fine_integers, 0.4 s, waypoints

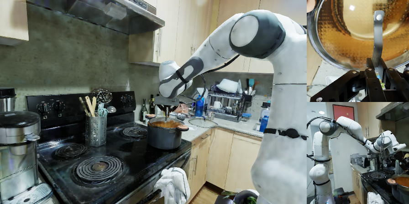R 556 -352 191, 18 -43 -89, 92 40 -1, 14. Camera 82 464 426, 58 -80 -17, -80 -59 6
55559,-35234,19126,14842,22765,-3713,1354

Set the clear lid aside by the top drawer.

56542,-38955,30722,13487,23371,-3288,2
